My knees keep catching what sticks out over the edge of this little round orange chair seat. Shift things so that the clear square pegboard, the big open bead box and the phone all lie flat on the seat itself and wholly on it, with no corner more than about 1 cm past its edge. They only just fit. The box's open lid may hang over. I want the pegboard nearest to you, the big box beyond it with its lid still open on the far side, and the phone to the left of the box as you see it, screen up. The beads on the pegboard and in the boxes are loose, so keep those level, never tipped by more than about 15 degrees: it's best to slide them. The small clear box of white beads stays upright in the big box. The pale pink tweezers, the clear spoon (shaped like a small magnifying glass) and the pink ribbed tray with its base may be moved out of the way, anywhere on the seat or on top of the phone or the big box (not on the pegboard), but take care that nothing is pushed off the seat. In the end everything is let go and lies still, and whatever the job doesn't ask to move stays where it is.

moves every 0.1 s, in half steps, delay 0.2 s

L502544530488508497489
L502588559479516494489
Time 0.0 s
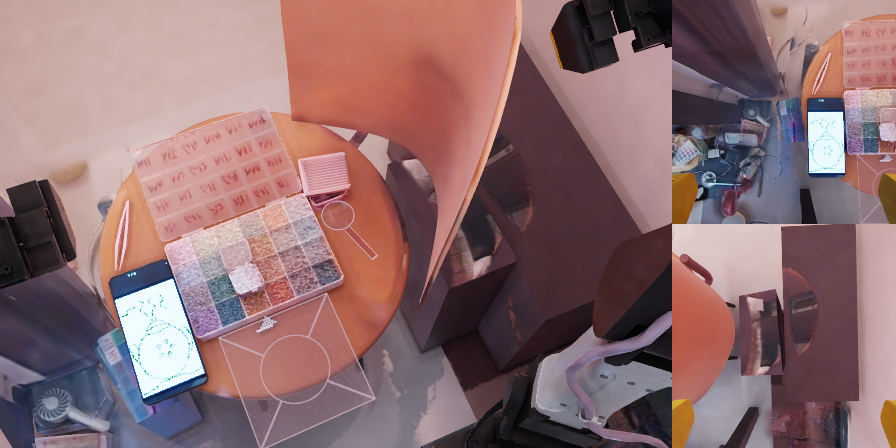C564 R566621359482589542593502536094 L433618305479587545593503538094

L502626580467520491484
L503638582463522491489
L505632578464522494483
L505628578466524494488
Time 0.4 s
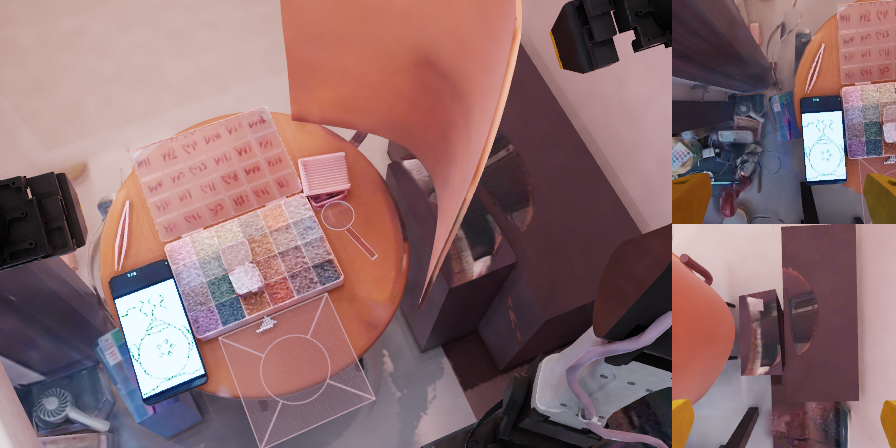C564 R566621359482589542593502536094 L433638318488594532596503527071

L505628578466526494483
L502628580468528495489
L500618587472528496484
L498608595476528497488
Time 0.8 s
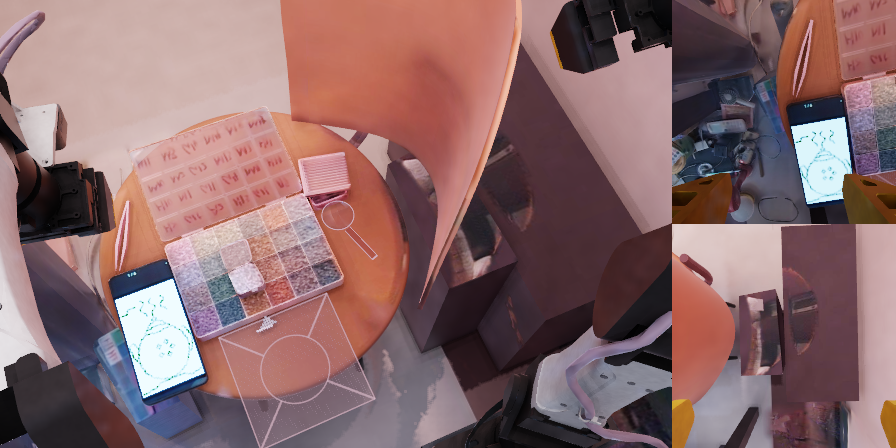C564 R566621359482589542593502536094 L435660329497599514599501516052

L498598580482524499490
L500592558487520501495
L497570532495514503500
L495550524501508502500
